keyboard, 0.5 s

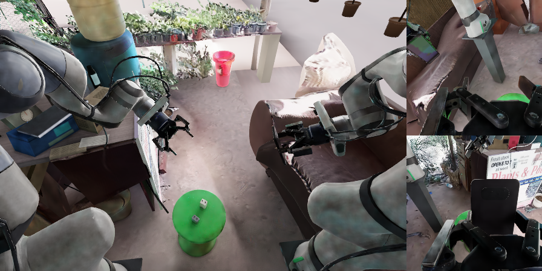R 268 584 526, -90 42 9, 11 2 99, 76. L -85 587 521, 71 46 -53, -70 38 -61, 88. Camera 1126, -2 71 70, 100 3 0

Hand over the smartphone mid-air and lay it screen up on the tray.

R> a122 r52 w20 i1 e1 j15 x40 L> a1 r35 w24 k17 q16 l8
